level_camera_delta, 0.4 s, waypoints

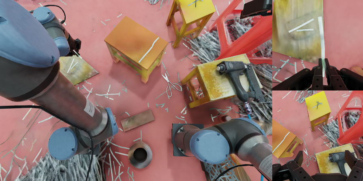R 334 325 291, 3 88 48, 100 -2 -2, 88. L -375 760 414, 0 100 -1, 68 0 74, 7. Camera 940, -2 97 23, 100 2 0

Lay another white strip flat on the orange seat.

L606364468501553500499
